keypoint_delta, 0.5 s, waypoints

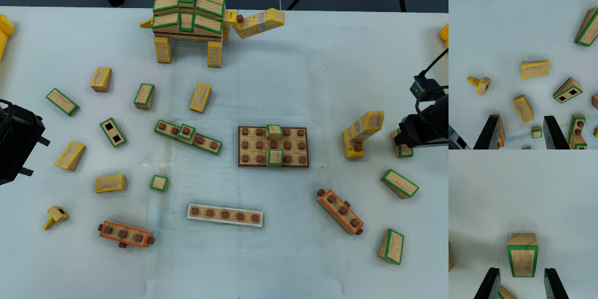R 418 575 198, -1 100 0, 100 1 8, 47. L -331 471 130, 0 100 0, 36 0 93, 47. Camera 623, 1 96 29, 100 -1 0

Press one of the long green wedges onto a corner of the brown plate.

R499523500497500499506500500 L500500500501500504498500496
